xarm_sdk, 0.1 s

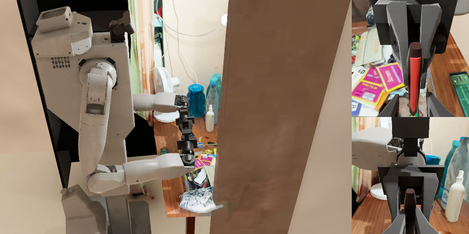R 404 -20 186, 9 99 15, 99 -10 9, 9. L 409 -1 155, -6 -92 -39, -99 10 -9, 28. Camera 144 -1528 1330, 11 82 -56, 99 -13 0
right.set_servo_cartesian([404.0, -19.9, 186.0, 30.9, -80.2, -126.2])
right.set_gripper_position(88)
left.set_servo_cartesian([409.0, -1.3, 155.1, -166.8, -66.2, -107.9])
left.set_gripper_position(268)

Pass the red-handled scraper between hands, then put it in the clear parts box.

right.set_servo_cartesian([404.0, -19.6, 186.1, 30.8, -80.1, -126.1])
right.set_gripper_position(0)
left.set_servo_cartesian([409.1, -1.3, 155.2, -167.0, -66.2, -107.8])
left.set_gripper_position(288)
